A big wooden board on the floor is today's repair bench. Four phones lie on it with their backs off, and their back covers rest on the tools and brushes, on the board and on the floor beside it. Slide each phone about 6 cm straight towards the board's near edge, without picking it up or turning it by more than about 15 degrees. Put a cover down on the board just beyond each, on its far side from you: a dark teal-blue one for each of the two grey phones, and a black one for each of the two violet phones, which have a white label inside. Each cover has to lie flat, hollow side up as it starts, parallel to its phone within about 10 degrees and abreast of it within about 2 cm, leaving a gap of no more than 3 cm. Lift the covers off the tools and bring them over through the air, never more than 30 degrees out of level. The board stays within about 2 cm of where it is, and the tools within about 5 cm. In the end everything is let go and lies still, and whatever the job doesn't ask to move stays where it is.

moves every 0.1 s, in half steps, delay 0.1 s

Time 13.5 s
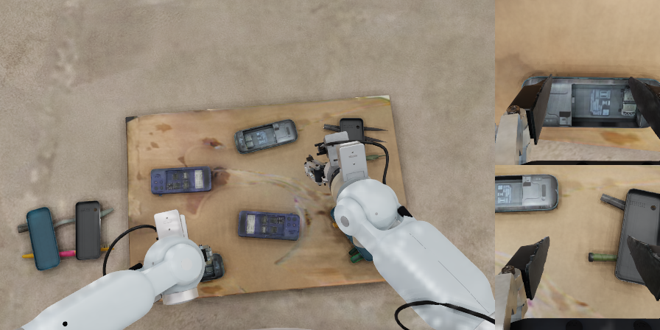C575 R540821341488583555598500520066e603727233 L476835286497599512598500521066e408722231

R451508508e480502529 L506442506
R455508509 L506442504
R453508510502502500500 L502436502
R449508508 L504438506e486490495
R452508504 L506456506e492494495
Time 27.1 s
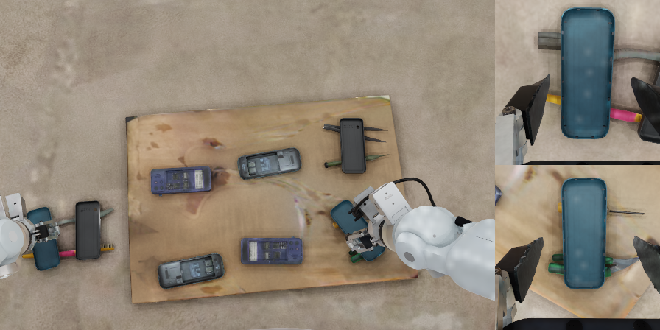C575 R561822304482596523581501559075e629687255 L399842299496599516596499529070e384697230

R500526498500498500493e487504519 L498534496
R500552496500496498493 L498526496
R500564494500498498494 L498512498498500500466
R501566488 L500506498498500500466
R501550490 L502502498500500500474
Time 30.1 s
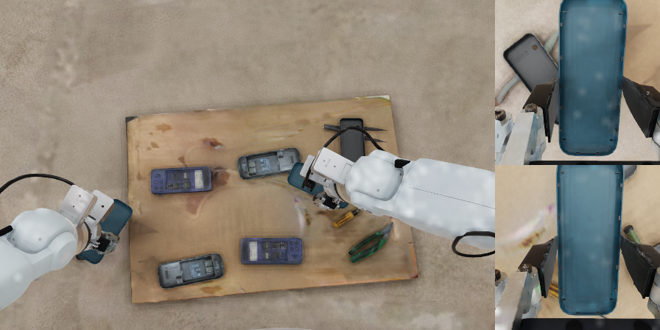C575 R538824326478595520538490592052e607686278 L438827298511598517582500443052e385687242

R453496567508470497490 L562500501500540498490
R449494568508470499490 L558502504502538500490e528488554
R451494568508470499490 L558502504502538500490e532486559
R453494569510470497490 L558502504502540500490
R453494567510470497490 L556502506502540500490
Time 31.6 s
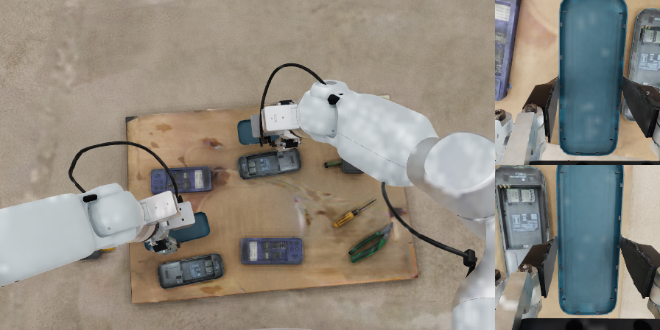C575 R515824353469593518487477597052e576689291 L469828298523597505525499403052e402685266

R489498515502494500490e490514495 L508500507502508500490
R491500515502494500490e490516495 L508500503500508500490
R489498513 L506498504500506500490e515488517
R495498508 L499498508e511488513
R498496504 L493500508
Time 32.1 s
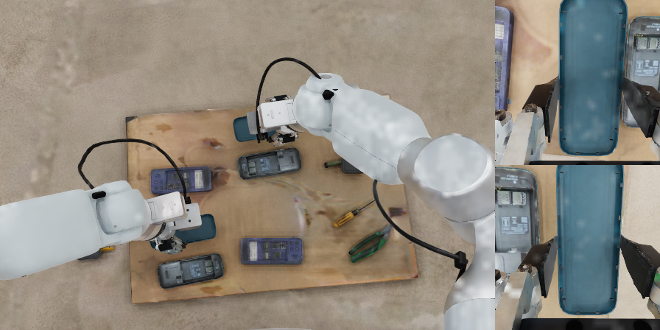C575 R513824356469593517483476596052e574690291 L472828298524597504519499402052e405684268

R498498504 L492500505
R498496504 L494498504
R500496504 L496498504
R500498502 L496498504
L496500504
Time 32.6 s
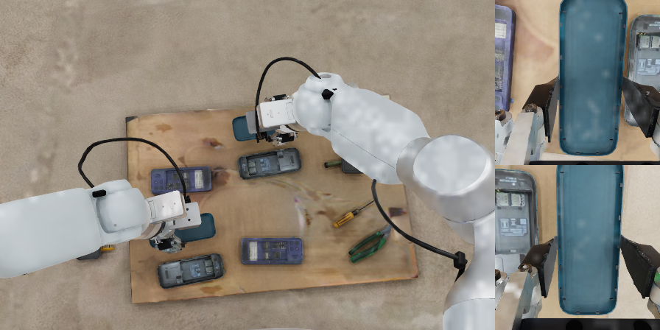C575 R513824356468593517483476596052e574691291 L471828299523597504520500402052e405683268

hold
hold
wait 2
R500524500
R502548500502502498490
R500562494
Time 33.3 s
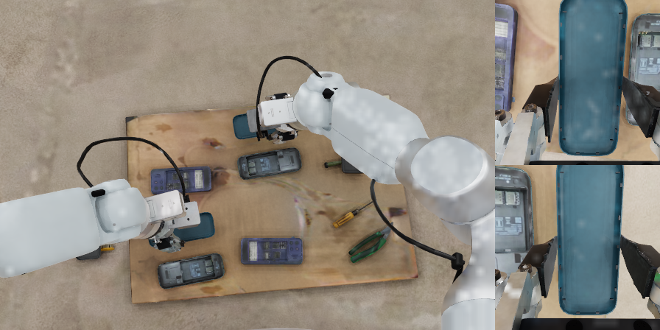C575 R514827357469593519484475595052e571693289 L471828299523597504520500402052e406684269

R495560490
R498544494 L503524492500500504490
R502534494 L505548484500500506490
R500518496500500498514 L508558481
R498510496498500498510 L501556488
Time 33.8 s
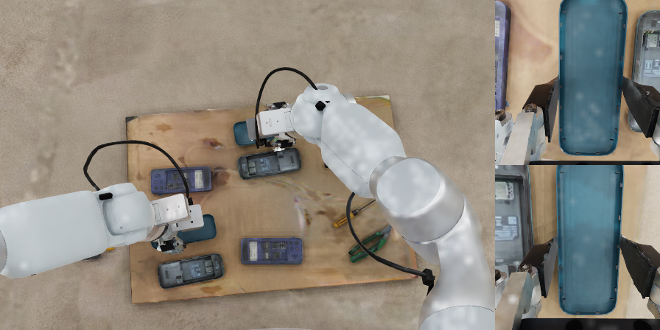C575 R514837356470593519484476596056e564702286 L472836297521598504520500402052e409688269

R496504498498500500508e501510492 L496542500
R498502498e505510492 L498532500
R497482492 L500518498500500502514
R503464486 L500508496500500502511
R511444491500510502500 L500502496500500500509
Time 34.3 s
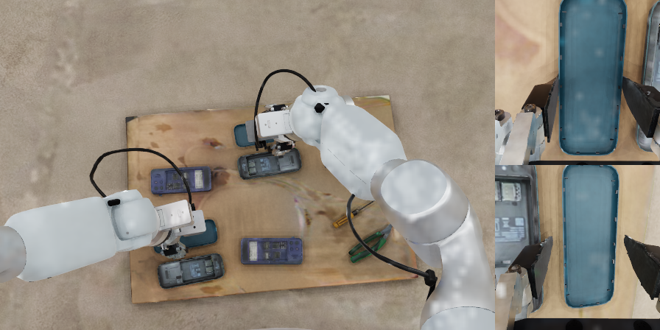C575 R514834354470594518484477596061e569700286 L472841298520598505520500402060e412692269

R521436494498520502500
R529450492496530504515 L502480496
R530462496498534506515e569490487 L502460496
R532476496496536506511e560504481 L492442503500492500500
R533484494496538506500 L481436507500482500500
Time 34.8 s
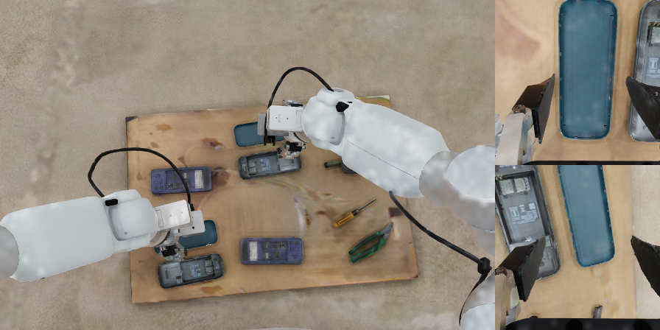C575 R523824352475594523514480597075e586694286 L470833297520598505524500403062e407688267

R532488496496538506500 L465450505500472500514
R533490494496538506500 L459466507500464500514
R534492499498538506500 L454482504500462500511
R534494497498538506500 L456490505500462500500e470490476
R536496497498538506500 L452496502498460500500e475492480
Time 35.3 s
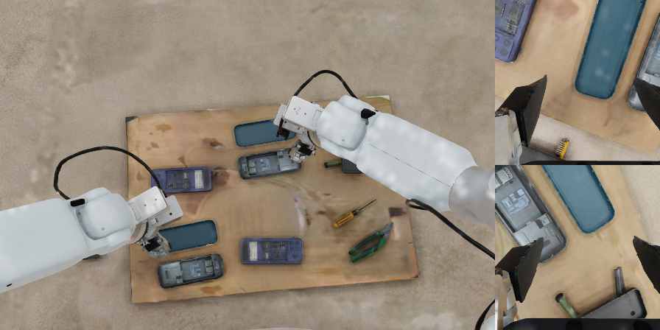C575 R531823351479594527544485588075e595695281 L460827299517598511552501414075e397684261

R536496499498538506500 L449498506498462500500
R536496501497538508500e526506480 L447500508500462502500
R536496501497538508500e525502482 L449504506500460502500
R542496503500538506500 L452506504498460500500
R540496501500538506500 L452506504498462500500e487500483
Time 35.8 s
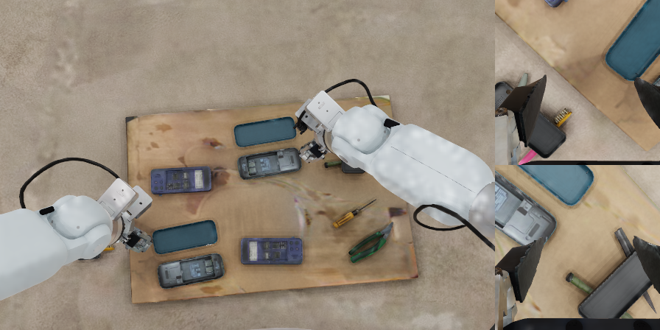C575 R541823350484594530572490568075e602698276 L448827300511598514578500437075e392684255

R538498499500538506500 L447506510500460500500e489498487
R538498501502538506500e521504482 L445506510500462502500
R538496501501540508500e519498485 L441508508498462502500
R542496501502538506500 L447508508498460500500
R542494507504538506500 L445506510500460500500
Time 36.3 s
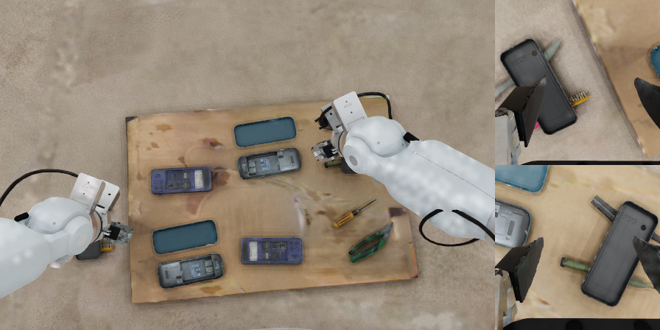C575 R550823349490594534592495539075e607700270 L435829303505599516595500468075e389685250

R534496503504536506500 L449506508500464500500
R522496502502522504500 L468504504500476500500
R518496503502518502500e506494498 L474502504500480500500
R519494508504520502500e506492502 L476502504498480500500
R521492510504516502500 L471504506498482500500e500498502
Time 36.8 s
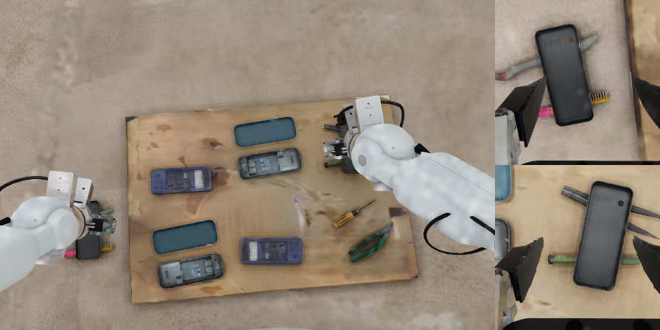C575 R557823348495593536599499516075e610701267 L427830304502599516600500492075e387686247

R517492511504514502500 L478504504500486500500
R513494513504510500500 L486502503500490502500
R507496509502508502500 L490500501500492500500
R509494509502510502500 L488500503500490500500
R513492509504512502500 L484502503500488500500
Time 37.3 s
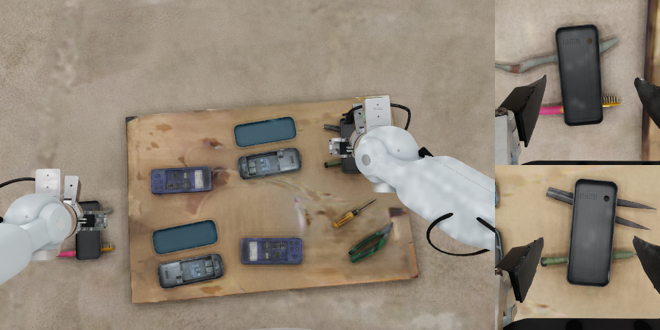C575 R560823348498593536600500506075e611701266 L423830305500599516600500502075e387686247

R513494509504510502500 L484502503500488500500
R507496509502506500500e502496502 L488502501500492500500
R505494510e500494504 L494502502
R503492514
R499492514
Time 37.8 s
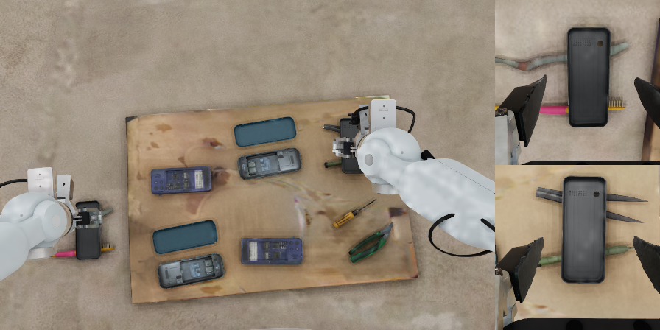C575 R561823348499593536600500501075e611700266 L421831306499599516600500507075e387686246

R499492512
R499492512
R499494510
R500498506
hold
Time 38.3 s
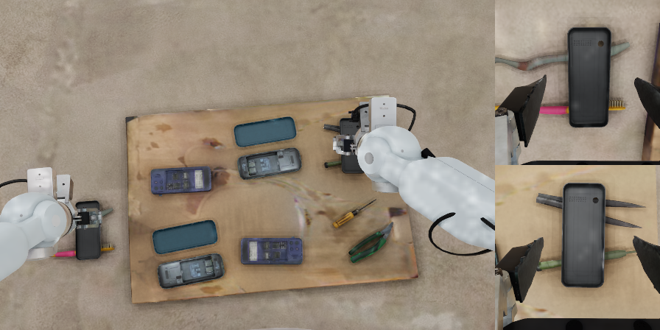C575 R561822349499593538600500502075e611700266 L421831306499599516600500507075e387687246

hold
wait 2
L503518490500500500493
L507538483500498500493
R498520500502502502493 L510554477500500500495
R496540502502504502493 L508556481
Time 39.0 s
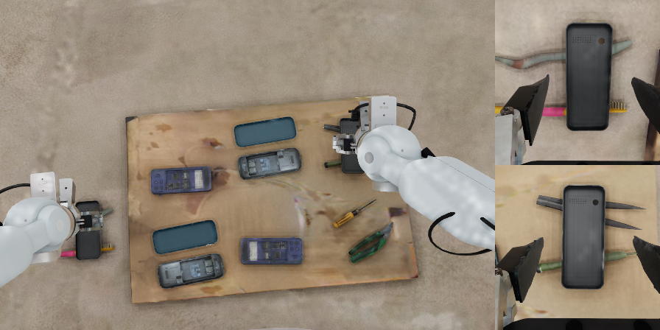C575 R561823350498592539600501501074e610702266 L423837304499599517600499509070e389690247

R498554496500504500495 L499550488
R498556496 L496542494
R500550494 L496532498
R502544494 L498524498
R502532496 L498512500500500500466
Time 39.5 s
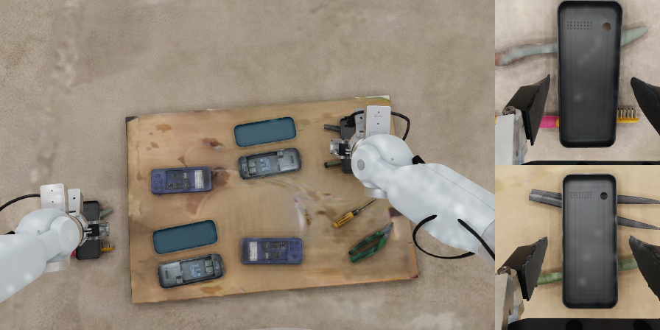C575 R560835350499592539600502499069e605706267 L423846302499599516600500508070e393696248

R502524496 L498504500500500500466
R502512498500500500467 L500500500500500500474
R502506498500500500467 L500500500500500500486
R502502498500500500474 L500500500500500500485
R502500498498500500485 L500500500500500500485
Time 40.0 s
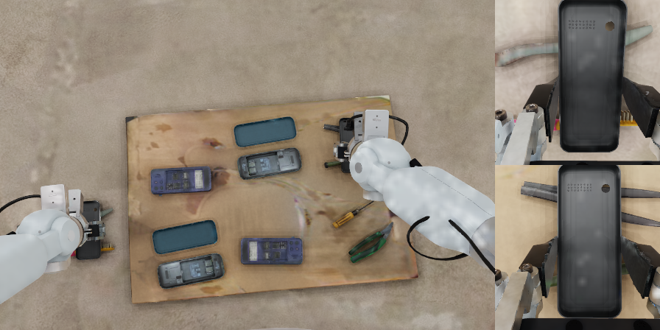C575 R561837350499592539600502499051e602708267 L423847302499599516600500509051e393696248

R500500498498500500485
R500500498500500500485
R500502500 L500480500
R502502498 L500460500
R502480498 L506442504500504500490e469472480
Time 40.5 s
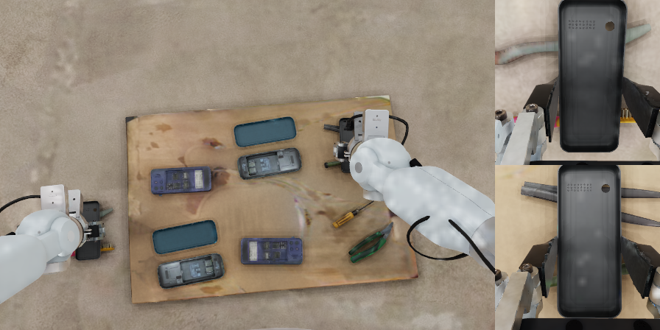C575 R561837349499592539600502499051e604707266 L422842302498599516600501508051e391694247

R502460498 L513434509500508500490e469470480
R490442495500490500490 L527434520502516500490
R480434494502480500490 L534438529502524500490
R471448484504470500490e541472489 L541450535502532500490
R468464473504464500490e535476489 L543462537502536502490
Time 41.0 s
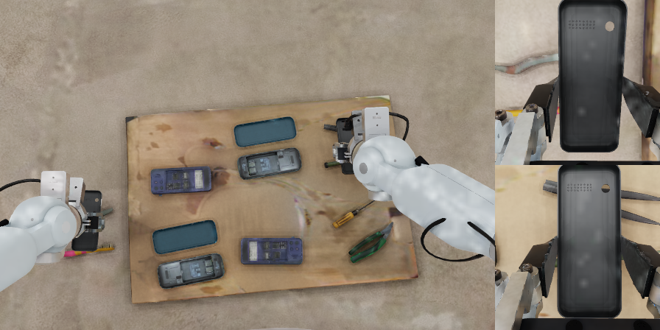C575 R557827347494592539599501512051e610702266 L427829306500599517600501492051e388688247

R465480463502462502490 L543476539504538504490
R465486463502460500490 L547484540504540502490
R466490467502460500490 L541492537502540502490
R464492469502462502490 L535496539502538504490e532482551
R466494467502462500490 L537498541504538504490e538480555
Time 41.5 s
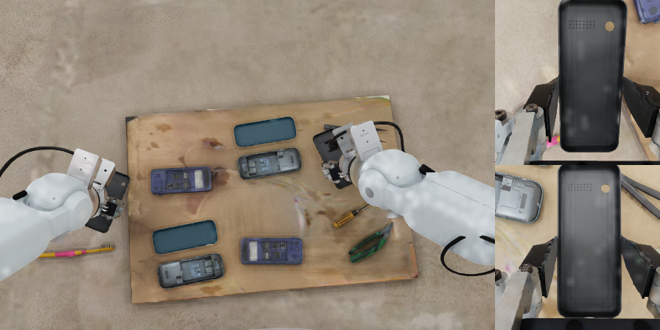C575 R547824337480591535589502546051e615698265 L437826315504598518591504459051e393685256

R468496467504462500490 L537498543504540502490
R464498467502460502490 L533500541504538502490
R466500467502460502490 L531500542506538504490
R466498471502462500490 L535502541504538502490
R464498469502462500490 L537502541504538502490
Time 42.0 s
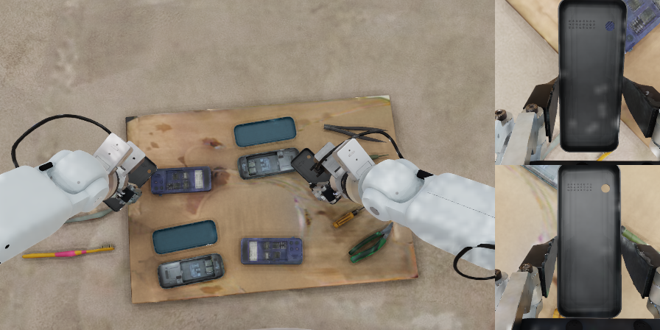C575 R540825327468591527568502573051e615694267 L448826324510598519571506430051e403682267

R458496471502460502490 L533500545506538502490e549488542
R460496469502460502490 L535500543506538502490e551490540
R462498471502462502490 L531500542504538504490
R462500471502462502490 L531500542504538502490
R462500471502460502490 L533500547506538500490
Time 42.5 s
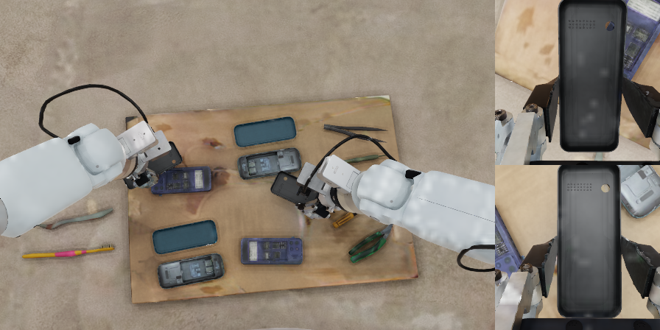C575 R530825317459590515538502592051e612692272 L458826334517597518542509410052e414681275

R466498473502464502490 L527500542506534502490
R477498486502478502490 L514500527504522502490
R481498488502482502490 L512502521502518500490
R481498488502480500490 L510502521502518500490
R481498488502480500490 L514502521502516502490
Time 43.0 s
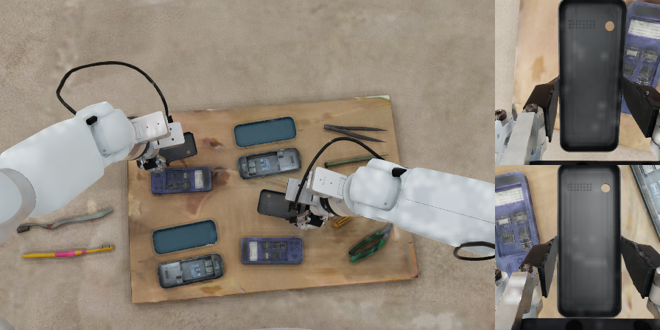C575 R525825311456589506516502599051e609691275 L463827342521596517521512403052e423683279

R483496493502484502490 L513502517502514502490
R490498495500490502490 L507502511500510500490e504514496
R492498497500492500490 L503502508500508500490e500514494
R488498497502490500490 L507500511502506500490
R486496495502490500490e496504500 L509498513502510500490
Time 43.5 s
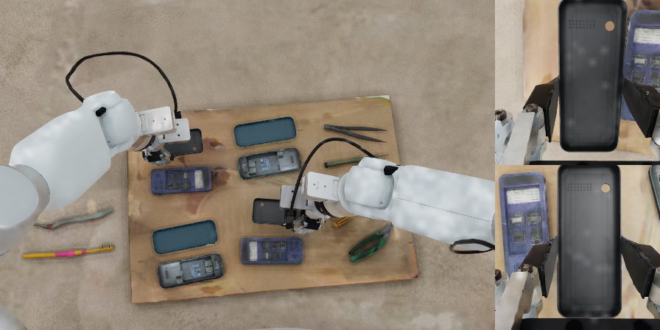C575 R522825309455589501506501600051e607691277 L465827345522596516512513402052e427685280

R487498493500490502490e496506500 L513500511500512500490
R488498495500492502490 L503502508500506500490
R494500498 L498502504
hold
hold
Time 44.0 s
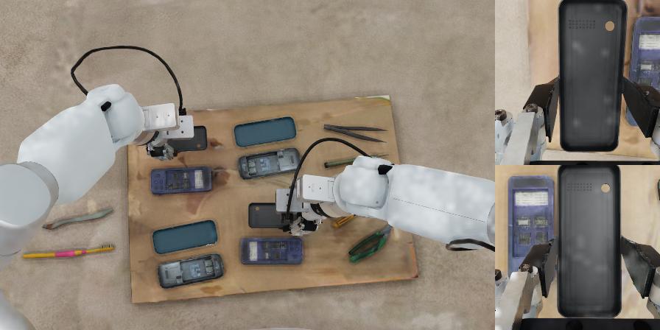C575 R520825308455589499501501600051e604692277 L468827347524596515507514401052e431688280

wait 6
R488522505 L502524500500502504490
R475544508498502502490 L504550498499504508490
R480558502 L506560494500502506490
R490560499 L502556496
R500548498 L494540504
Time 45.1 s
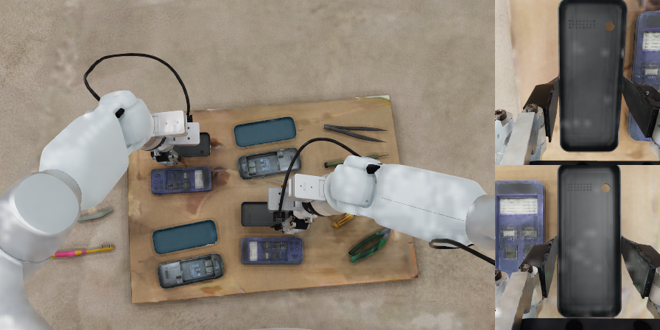C575 R517834309454589499501502600051e599697278 L468837346521597514505513401052e437695279

R502534496 L496528506
R502518498500500500514 L500512506500500500514
R502508498500500500511 L500502504500500500511
R502504498500500500509 L500498504502500500509
R502504498
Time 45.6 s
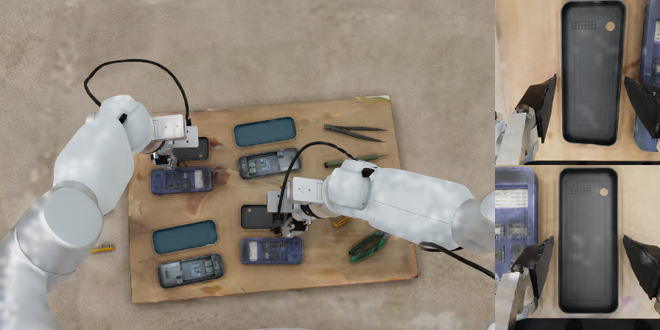C575 R516838310453588499501502600061e596700278 L468841346520597514505513401061e442701276

R502504498
R502502496
hold
R500484498 L502482500
R502466500 L502464496
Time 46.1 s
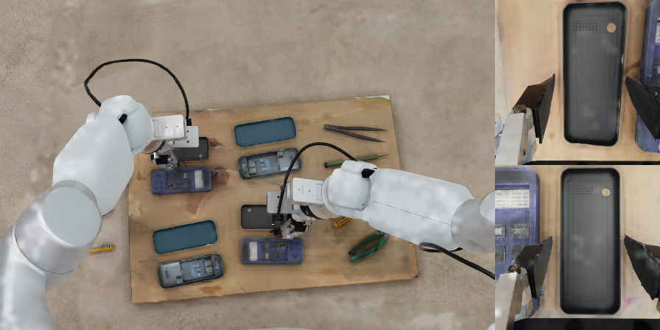C575 R517838308454589498500502600061e598699277 L468840346520597514505514401061e438698277

R502436506 L503436492e427440512
R501416512e552456496 L505420488e417432508
R499404512e555454492 L519408489
R495400510 L523404488
R495408508 L517416487
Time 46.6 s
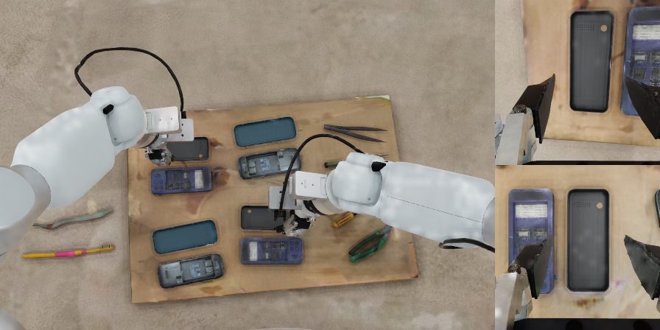C575 R517820308454589498501502600061e606691277 L467821344519597515505514401061e424684279

R497418508 L511428489
R499452508 L511460493
R499480508 L508486497e488498495
R500496504 L504500496e494508496
L504500496
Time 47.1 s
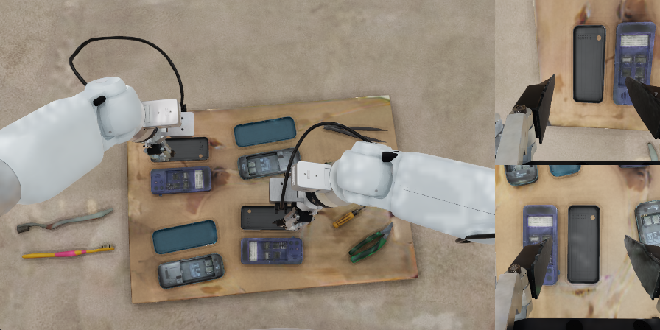C575 R517810309454589499500502600061e611685277 L467812343520597515504514401061e418675279

L502500496
L502500496
hold
hold
hold
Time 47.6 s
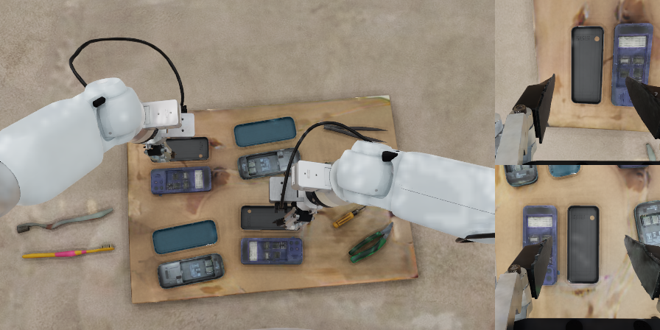C575 R517810309454589499501502600061e611685277 L468812343520597514504514401061e417675279

hold
hold
hold
hold
hold
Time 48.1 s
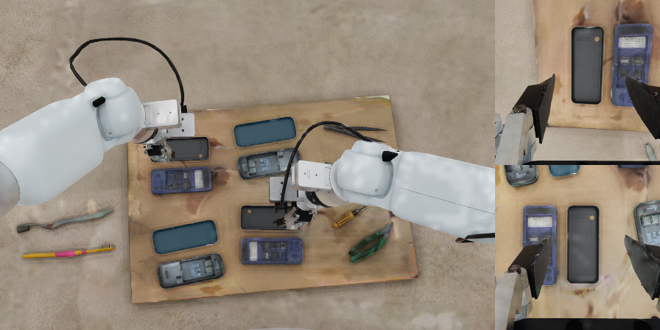C575 R517810309454589499501502600061e611685277 L468812343520597514505514401061e417675279

hold
hold
hold
hold
hold
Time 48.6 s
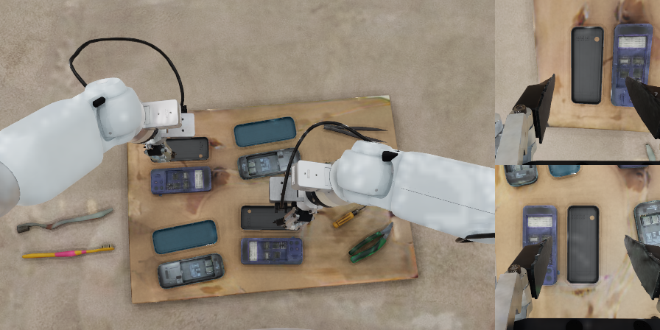C575 R517810309454589499501502600061e611685277 L468812343520597514505514401061e417675279

done
